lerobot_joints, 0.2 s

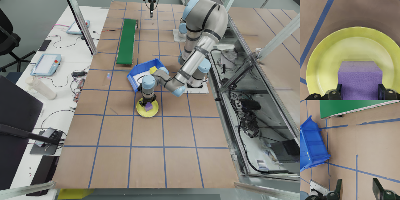R joints 69 -102 115 -87 -53 -28, 416 -216 290, 1 65 -76, 0 -76 -65, 50. L joints -43 -106 -117 -46 90 110, 440 644 62, 0 -1 -100, -88 -48 1, 50. Camera 455 1073 917, -4 -48 -88, -100 0 4
{"right_j1.pos": 69.0, "right_j2.pos": -101.8, "right_j3.pos": 114.7, "right_j4.pos": -87.2, "right_j5.pos": -52.5, "right_j6.pos": -27.6, "right_grip.pos": 57, "left_j1.pos": -43.1, "left_j2.pos": -106.3, "left_j3.pos": -117.3, "left_j4.pos": -46.2, "left_j5.pos": 89.7, "left_j6.pos": 109.5, "left_grip.pos": 57}

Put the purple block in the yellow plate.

{"right_j1.pos": 69.0, "right_j2.pos": -101.8, "right_j3.pos": 114.7, "right_j4.pos": -87.2, "right_j5.pos": -52.5, "right_j6.pos": -27.6, "right_grip.pos": 57, "left_j1.pos": -43.1, "left_j2.pos": -106.6, "left_j3.pos": -117.5, "left_j4.pos": -45.7, "left_j5.pos": 89.7, "left_j6.pos": 109.5, "left_grip.pos": 11}
